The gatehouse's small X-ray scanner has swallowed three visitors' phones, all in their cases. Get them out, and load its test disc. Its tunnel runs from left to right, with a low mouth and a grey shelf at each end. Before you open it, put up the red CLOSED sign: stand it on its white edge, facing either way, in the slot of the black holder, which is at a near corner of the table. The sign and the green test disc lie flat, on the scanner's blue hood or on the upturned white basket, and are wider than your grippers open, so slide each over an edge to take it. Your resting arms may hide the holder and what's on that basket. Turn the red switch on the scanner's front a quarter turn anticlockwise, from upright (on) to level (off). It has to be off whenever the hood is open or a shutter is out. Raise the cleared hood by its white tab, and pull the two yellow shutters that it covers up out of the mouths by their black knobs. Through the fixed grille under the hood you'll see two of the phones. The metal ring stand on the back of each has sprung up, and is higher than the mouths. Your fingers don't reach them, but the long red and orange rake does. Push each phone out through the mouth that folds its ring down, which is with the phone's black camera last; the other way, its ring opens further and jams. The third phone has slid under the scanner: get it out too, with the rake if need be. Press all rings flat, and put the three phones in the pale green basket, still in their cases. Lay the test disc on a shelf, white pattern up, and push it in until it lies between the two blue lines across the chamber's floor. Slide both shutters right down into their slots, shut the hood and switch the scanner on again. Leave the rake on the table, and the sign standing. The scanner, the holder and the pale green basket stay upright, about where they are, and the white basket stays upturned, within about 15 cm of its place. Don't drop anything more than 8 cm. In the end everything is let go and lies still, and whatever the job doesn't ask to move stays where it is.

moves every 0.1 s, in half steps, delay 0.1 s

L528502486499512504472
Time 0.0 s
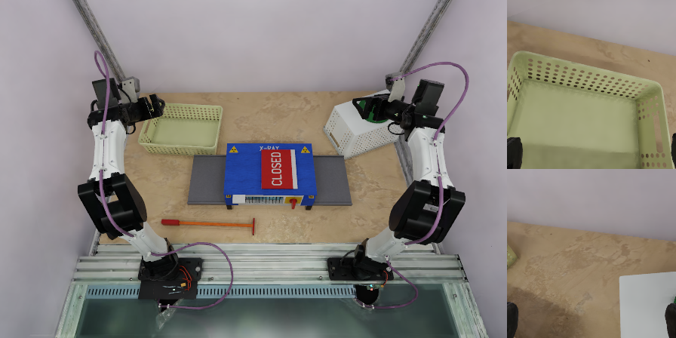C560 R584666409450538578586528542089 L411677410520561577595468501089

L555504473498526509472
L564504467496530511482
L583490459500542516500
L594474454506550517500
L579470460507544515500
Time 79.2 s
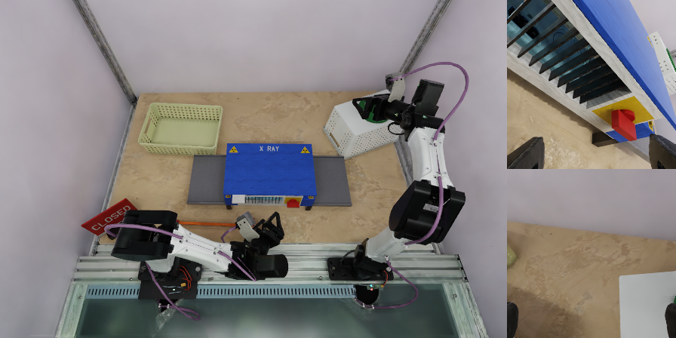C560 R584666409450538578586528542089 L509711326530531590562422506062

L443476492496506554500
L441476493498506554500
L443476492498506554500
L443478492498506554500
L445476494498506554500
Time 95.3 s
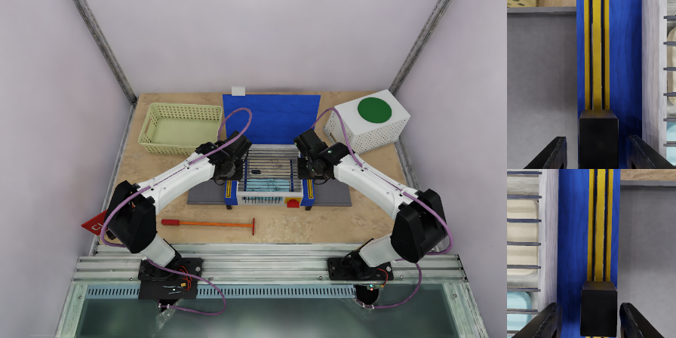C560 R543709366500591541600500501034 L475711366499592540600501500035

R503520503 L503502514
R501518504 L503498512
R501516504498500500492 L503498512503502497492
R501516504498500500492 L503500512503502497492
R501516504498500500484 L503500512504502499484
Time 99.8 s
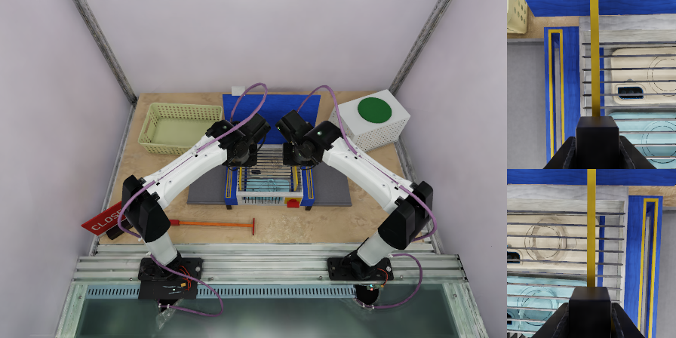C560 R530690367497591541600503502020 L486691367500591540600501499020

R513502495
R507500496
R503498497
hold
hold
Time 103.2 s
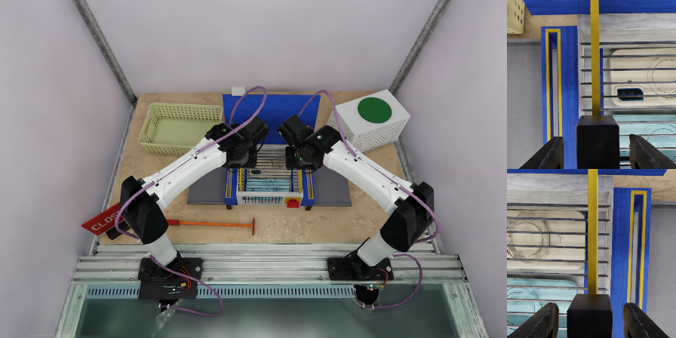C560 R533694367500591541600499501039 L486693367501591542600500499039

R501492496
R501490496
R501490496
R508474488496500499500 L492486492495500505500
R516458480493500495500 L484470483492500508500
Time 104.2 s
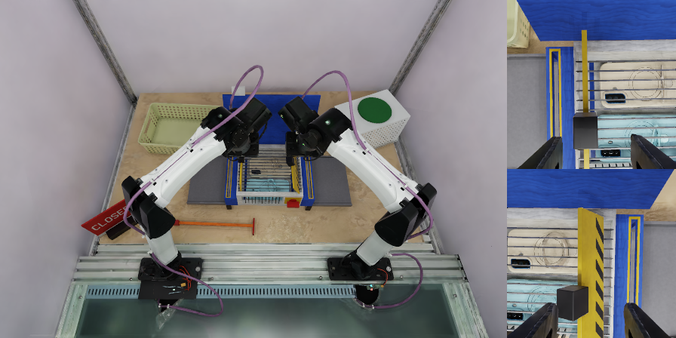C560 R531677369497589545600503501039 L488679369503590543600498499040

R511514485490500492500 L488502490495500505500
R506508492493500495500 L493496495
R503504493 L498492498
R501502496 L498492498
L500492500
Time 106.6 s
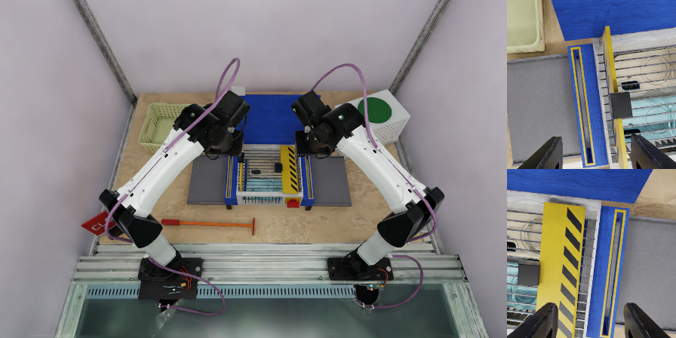C560 R537675367494592539599501513039 L478671364508590543599499484040

R519500477502432500500 L457542465492564508500
R522510479504428501500 L456542469493566506500
R523514483505426503500 L456550467495568505500
R531522483507426503500 L456558469495570505500
R533524484507426503500 L456564467493570506500
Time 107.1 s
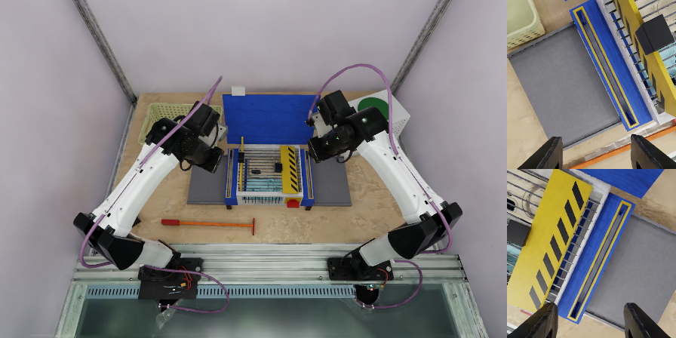C560 R545676364482592534590502544039 L465677356515593534589503454040

R518520488507440503500 L477550479495556503500
R515522486509440502500 L477552479495554503500
R517528486509438504500 L472558478495556503500
R517526484507446505500 L474556477494548501500
R521526485507444505500 L466558475494548501500
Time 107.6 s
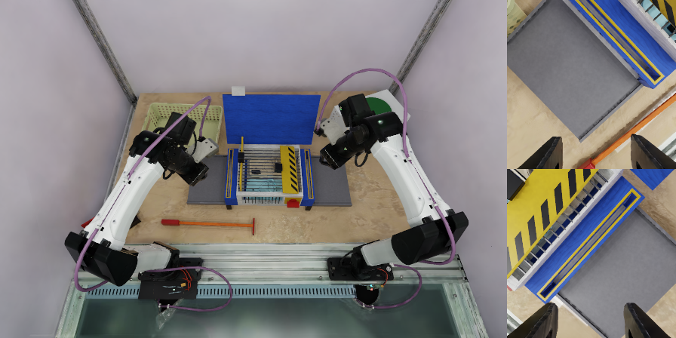C560 R553681363473593526573502568039 L454685350520594526571505430040

R515526484509440504500 L467558473496552501500
R508526482507446505500 L473556473494544501500
R516532480507444505500 L467560473494546501500
R513534477507440505500 L464562469494550501500
R509530477505448505500 L473558471494544499500
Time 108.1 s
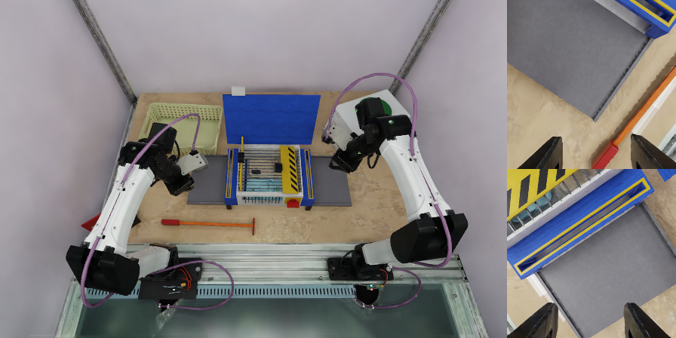C560 R559686362467592521554500584039 L445693346521595521554506416040

R513536475503446505500 L466560469494548499500
R515540474501444506500 L467560464494554499500
R512540473497454507500 L475554469493546497500
R514548470495450507500 L469558464491542498500
R515552468498444509500 L468560460491540496500
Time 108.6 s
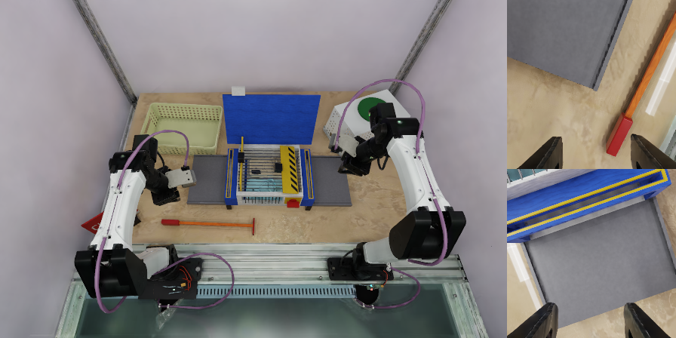C560 R565691361463591517532496595039 L435702341521597514533506406040

R509544469496452509500 L477554462491532496500
R513548468494456510500 L475554463491536496500
R509546467492460512500 L478548466495542495500
R513546466490464512500 L475552463493540495500
R506538470490472512500 L485542471492532494500
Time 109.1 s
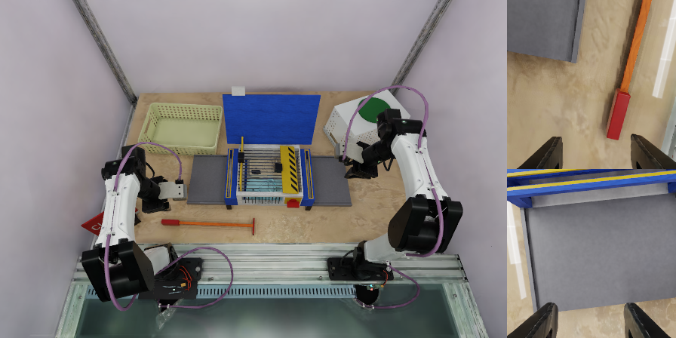C560 R571698360460591509511495599039 L427709335521597509516505401040

R494524473492480512500 L494538473490526492500
R484512473492486512500 L494536473488518492500
R482508473492490512500 L493540469486512491500
R482508473492492510500 L495538470486510491500
R482510473490494510500 L500536471486510491500
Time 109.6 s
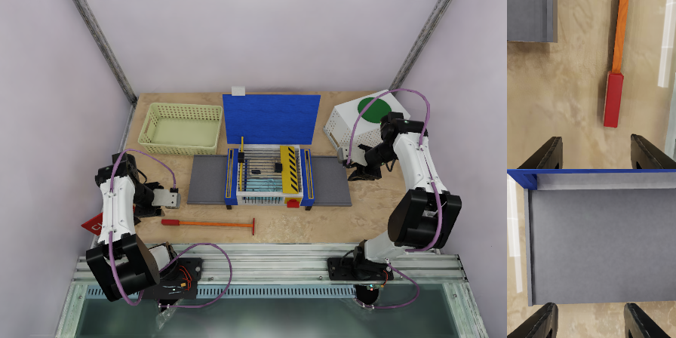C560 R573701360459591506503495600039 L423713333521597507505506400040

R486508476492496508500 L500534473486508491500
R490502484495496505500 L500534471484506491500
R494500491 L500534471484506491500
R497498497 L502530473484504491500
L507526476486504491500
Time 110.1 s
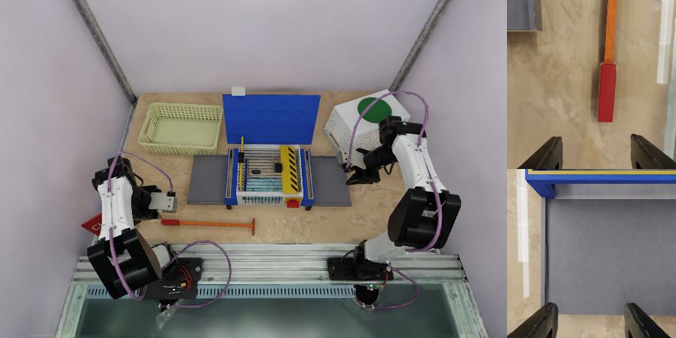C560 R572702357455589501501499600039 L421715331522597505501505400040

L512524479486502491500
L514522478486502491500
L514522478486500491500
L514522478486500491500
L512518481488500492500
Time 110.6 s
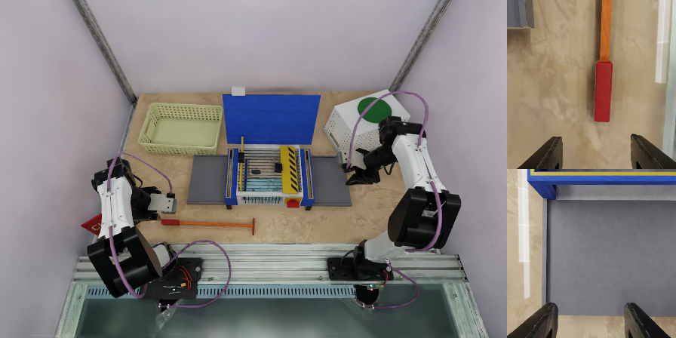C560 R571702356455589501501500600039 L420717330522597503500503400040

L508510488493500495500
L505502495
L505500497
L503500497
L503500497
L503500495
L503500497
L503500497
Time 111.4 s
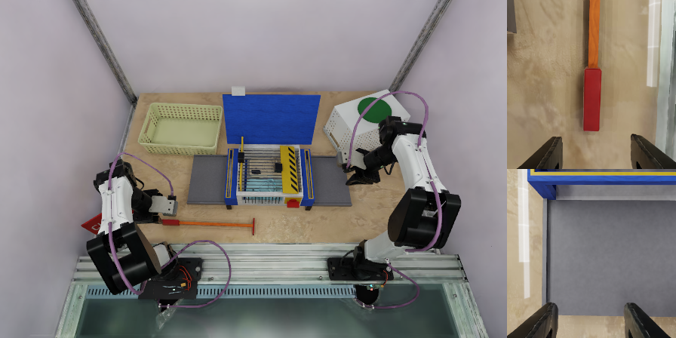C560 R571702356455589501501500600039 L421719328524597499500499400040

hold
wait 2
L525514513505500495492
L548528524510502492492
L568540536514502491485
L555530545519500494490
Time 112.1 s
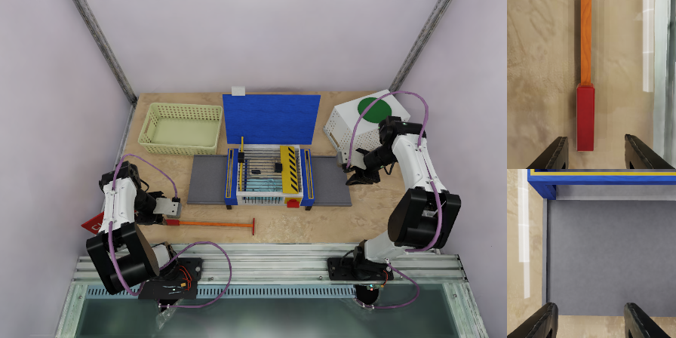C560 R571702356455589501501499600039 L426722327528596496497497400031

L539536538518496496493
L525542529514494499500
L522548518508496498500
L515536519508498500500
L511530522510498500500
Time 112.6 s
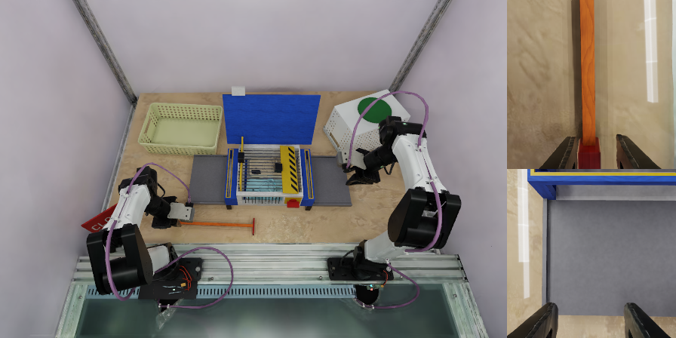C560 R571702356455589501501499600039 L434731327530595497496498400023

L509526521508498500500
L510524518508498500500
L508516519508498500500
L506514519508500500500
L506512517508500498500
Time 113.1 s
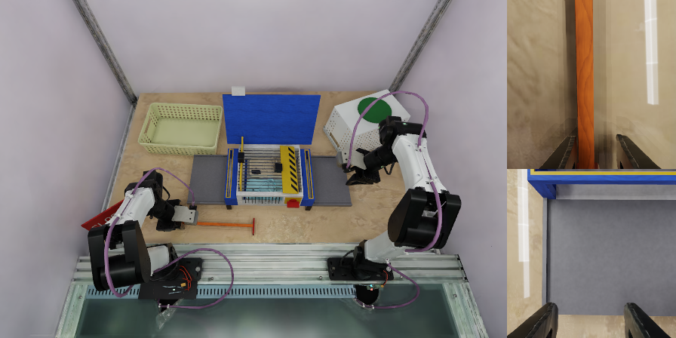C560 R572702356455589501501499600039 L436735327530595497496498400023

L507514515
L509516512504500499500
L508518510
L505514511
L501508512
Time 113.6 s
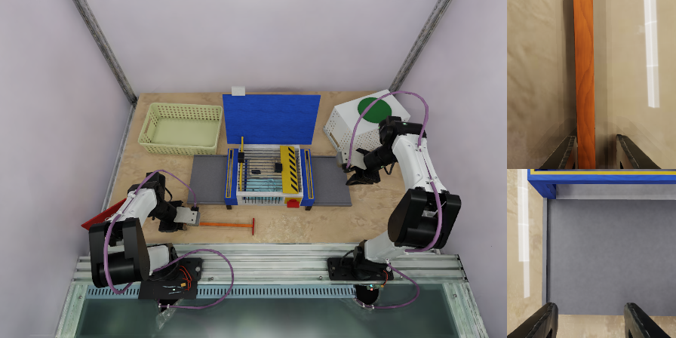C560 R572702356455589501501499600039 L437738327532595496496498400023

L501508512
L500508510
L500508510
L500508510
L500508510
L500508510
L500508510
L500508510
L500508510
L500508510
L500508510
L500508510
L500508510
L500508510504502501493
L500508510504502501493
L500508510505502503489
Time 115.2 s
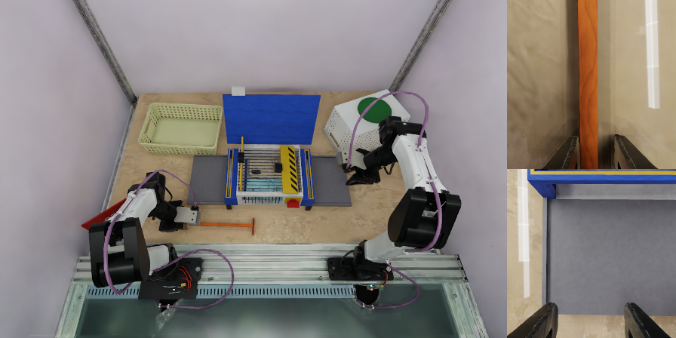C560 R572702356455589501501499600039 L437738328532595497496498400018

L499508506503500503493
L499508504
L500508500
L500508500
L498508500
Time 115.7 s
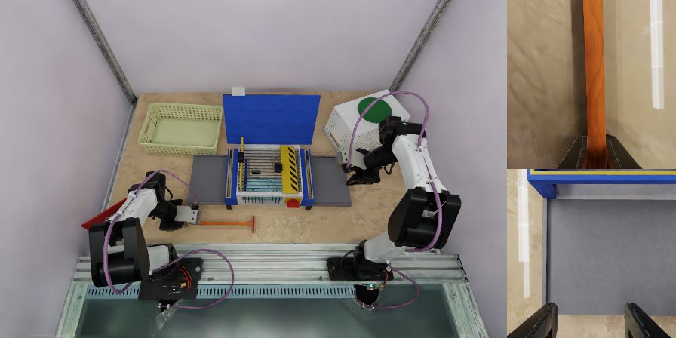C560 R572702356455589501501499600039 L437738329532595499497500400009

L498508500500502502495
L498508500500502502495
L498508498500502502494
L500508498
L500508498
L498504502
L497502507500500502493
L498502517
L498502529500502502493
L498502529
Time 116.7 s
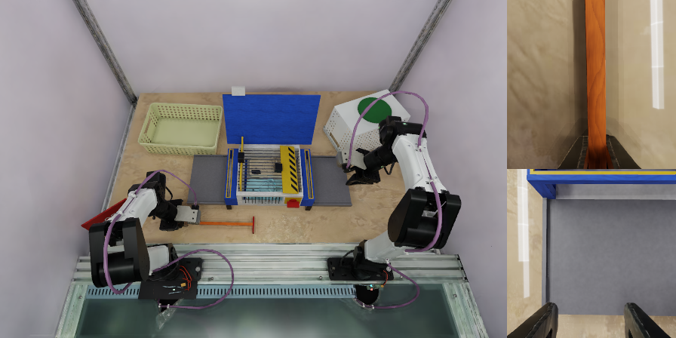C560 R572702356455589501501499600039 L437738329532595499497499400009

L498502529
L498502527509502502493
L497504525511502502493
L497504525511502502521
L497504525511502502521
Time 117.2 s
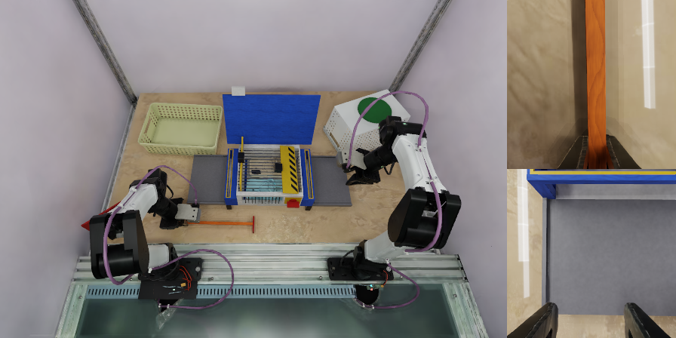C560 R572702356455589501501499600039 L437738329532595494497495400009

L497504525511502502518
L497504531513502503500
L497506533513502503500
L497506531513502503500
L485466532513502503500
L473426533513502503500
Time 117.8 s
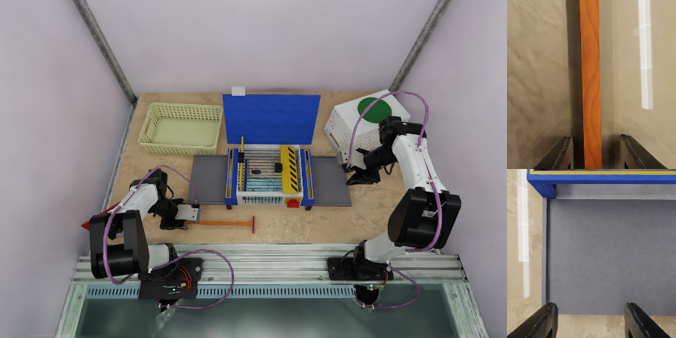C560 R572702356455589501501499600039 L438737328532594493497494400028

L474428532513502503500
L479440523511502504500
L492470500504504501500
L495482495
L493484504
